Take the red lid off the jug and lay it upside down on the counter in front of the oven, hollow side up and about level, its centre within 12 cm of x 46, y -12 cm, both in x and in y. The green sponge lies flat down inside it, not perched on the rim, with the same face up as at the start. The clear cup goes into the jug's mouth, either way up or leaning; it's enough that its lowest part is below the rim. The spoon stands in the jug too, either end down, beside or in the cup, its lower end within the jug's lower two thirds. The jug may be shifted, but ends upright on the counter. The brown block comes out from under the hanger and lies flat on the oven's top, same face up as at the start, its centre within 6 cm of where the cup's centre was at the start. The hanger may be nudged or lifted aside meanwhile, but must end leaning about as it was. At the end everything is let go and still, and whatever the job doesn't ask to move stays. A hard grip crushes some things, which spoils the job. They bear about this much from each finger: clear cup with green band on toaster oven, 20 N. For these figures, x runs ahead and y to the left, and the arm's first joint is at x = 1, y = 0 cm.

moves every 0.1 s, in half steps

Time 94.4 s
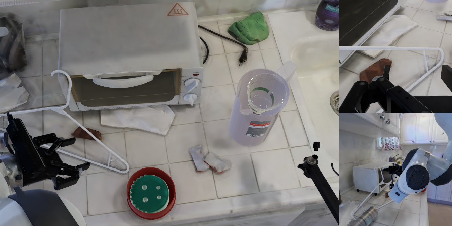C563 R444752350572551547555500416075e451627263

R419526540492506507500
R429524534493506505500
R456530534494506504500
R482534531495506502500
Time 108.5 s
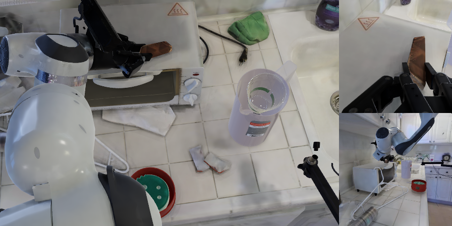C563 R485715401573555541550498414028e470625271

R496518529
R494514529
R494512529
R496512525
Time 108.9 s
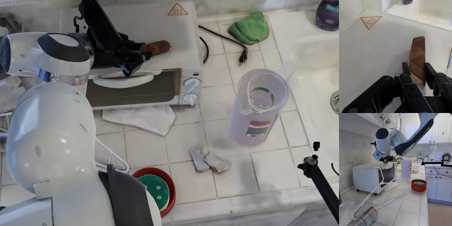C563 R484716403572555542551499414028e470627272

R497510519
R497508510
R496504503
hold
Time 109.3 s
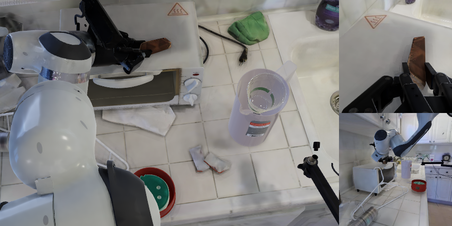C563 R484717405572555543552499414028e470629274

R498498495
R499498493
R501498494
R501498494
R501498494
R501498494
R501498494
R501498494
R501498494
R501498494
R501498494
R501498494
R500498496
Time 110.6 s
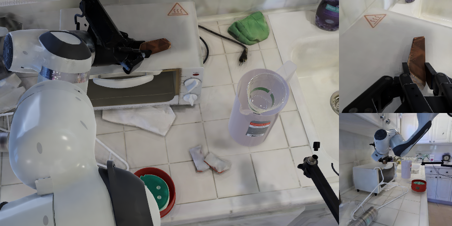C563 R484717405572556542552498414028e470628274

R500498496
hold
hold
hold
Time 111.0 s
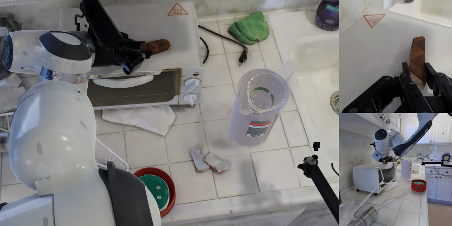C563 R484717404572556542552498414028e470628273

hold
hold
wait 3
R502500501500500500517
R502500501500500500517
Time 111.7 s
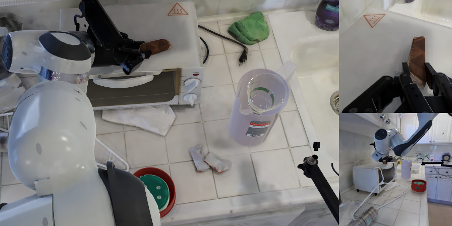C563 R484717404572556542552498414032e470628273

R502500501500500500517
R501500503500500500508
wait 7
R487484491
R475470478
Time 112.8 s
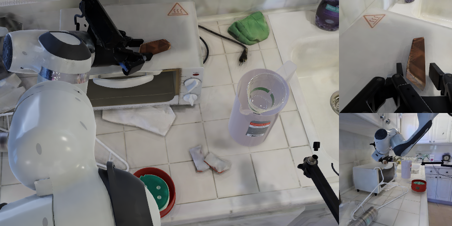C563 R484717404572556542552499414044e470627273

R459458457
R449456433
R447460419
R461472431
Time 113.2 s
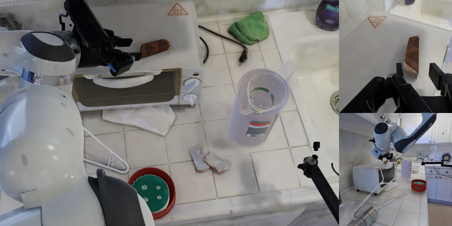C563 R477710399571555543553498415044e469623268

R471482434499502502540
R480490438501504503540
R482496442501504503540
R482498446502504501530
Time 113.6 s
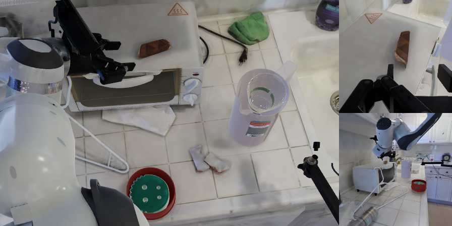C563 R473708393571556543553497415072e468619264

R482496451502504501521
R484496456504504502512
R486496461
R489496465
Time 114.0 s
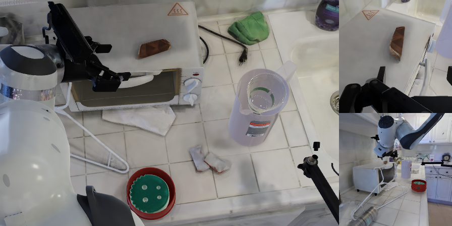C563 R471708388571556543553497415088e468617261

R489496468
R489496468
R491498473
R493498478
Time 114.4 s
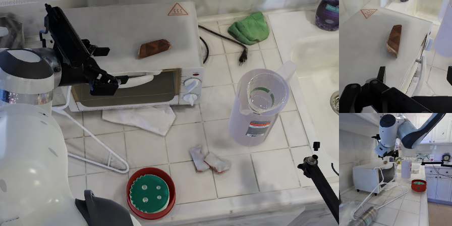C563 R470707386571556543553497415088e469616260

R496498482
R497500485
R497500485
R496500487
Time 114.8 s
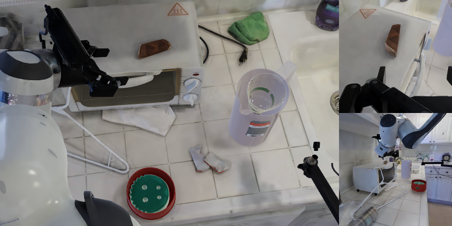C563 R470707385571556543553498415088e469616259

R496500489
R497498492
R499498497
hold
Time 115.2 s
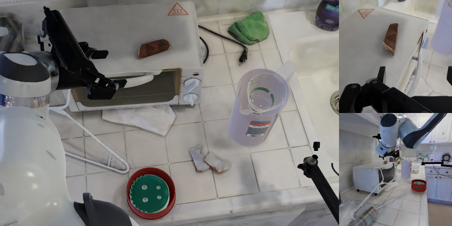C563 R470707384571556543552499414088e469615258

hold
hold
hold
hold
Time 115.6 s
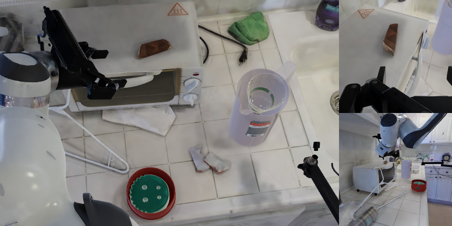C563 R470707384571556543552499414088e469615258

hold
hold
hold
hold
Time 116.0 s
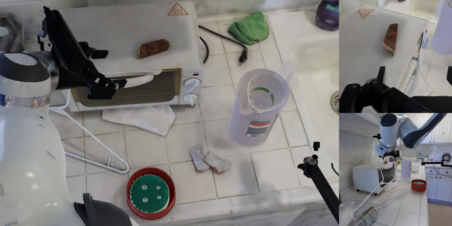C563 R470707384571556543552499414088e469615258

hold
hold
hold
hold
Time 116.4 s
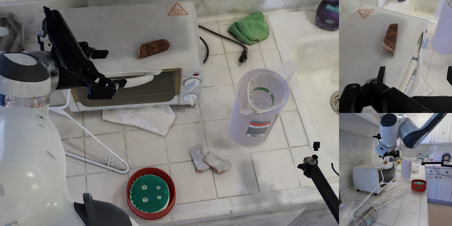C563 R470707384571556543552499414088e469615258

done
